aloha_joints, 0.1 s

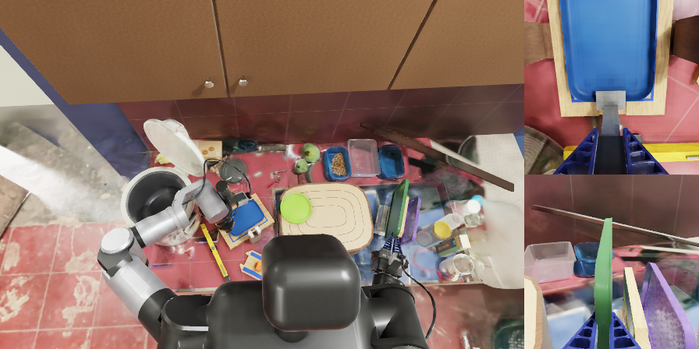R joints 28 -20 8 -84 -44 -43 -106, 274 -435 110, 93 -37 -1, -37 -93 0, 12. L joints -55 57 -59 -104 66 76 91, 357 174 122, 7 -11 -99, -87 -49 0, 22. Camera 8 49 1307, 41 -2 -91, -5 -100 -1
[-0.951, 0.993, -1.024, -1.822, 1.157, 1.334, 1.593, 0.21, 0.481, -0.343, 0.139, -1.469, -0.769, -0.749, -1.853, 0.11]

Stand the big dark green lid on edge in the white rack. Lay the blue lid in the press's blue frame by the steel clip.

[-0.942, 0.983, -1.033, -1.808, 1.147, 1.323, 1.597, 0.00, 0.456, -0.343, 0.149, -1.416, -0.761, -0.772, -1.837, 0.00]
